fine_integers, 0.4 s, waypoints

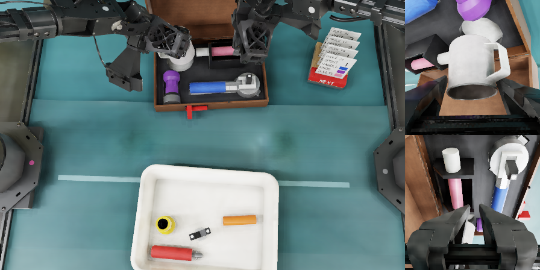R 252 -65 111, -1 25 -97, -100 -6 0, 11. L 274 75 99, 30 -41 -86, 49 84 -23, 60. Camera -159 -11 792, 30 3 -95, 2 -100 -2
25210,-6521,11104,-21483,20241,2733,1136,27375,7508,9876,6215,26199,-4781,6029

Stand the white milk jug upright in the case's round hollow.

25215,-6513,11107,-21484,20263,2726,1079,27413,7833,8813,6320,26205,-4744,1872
